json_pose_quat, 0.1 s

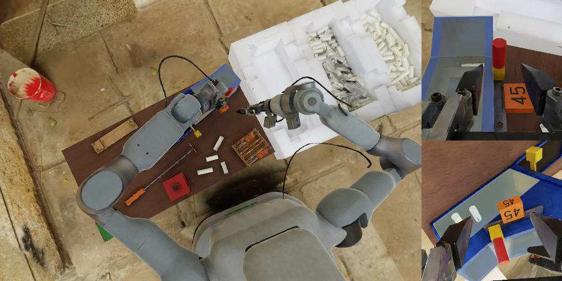R 432 -158 381, 30 57 -77, -5 81 58, 63. L 518 -106 403, 18 -56 -81, -95 -31 0, 40. Camera 275 58 1493, 8 -4 -100, -38 -92 0
{"right": {"position": [0.432, -0.158, 0.381], "rotation": [0.151, 0.024, 0.939, 0.306], "gripper": 0.063}, "left": {"position": [0.518, -0.106, 0.403], "rotation": [0.183, 0.769, -0.559, 0.251], "gripper": 0.040}}

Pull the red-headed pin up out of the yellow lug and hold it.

{"right": {"position": [0.436, -0.147, 0.380], "rotation": [0.156, -0.023, 0.944, 0.288], "gripper": 0.062}, "left": {"position": [0.520, -0.104, 0.403], "rotation": [0.181, 0.769, -0.560, 0.251]}}
